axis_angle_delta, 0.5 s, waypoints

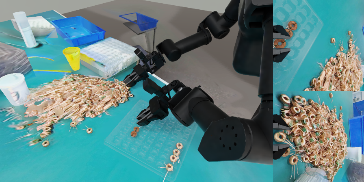R 482 4 18, 56 66 -50, 77 -64 0, 31. L 300 232 35, 62 34 -71, 47 -88 -1, 20. Camera 110 691 590, 33 -71 -63, -91 -42 0

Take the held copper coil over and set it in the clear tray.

right position: 0.1 0.2 0.0; rotation: 0.98 -0.06 0.19 0.2; gripper: 2.9
left position: 0.1 -0.1 -0.1; rotation: -0.07 -0.99 -0.12 0.2; gripper: 1.0
